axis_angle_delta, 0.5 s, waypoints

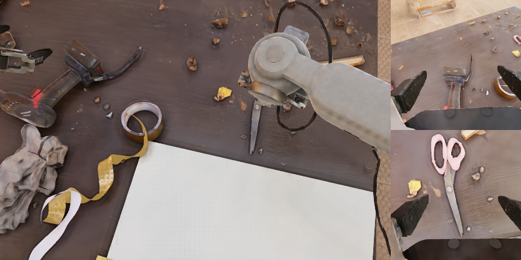R 600 -20 102, 33 -8 -94, -24 -97 0, 100. L 541 464 262, 76 -29 -58, -36 -93 0, 100. Camera 100 58 922, 43 8 -90, 19 -98 0

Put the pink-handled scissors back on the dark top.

done
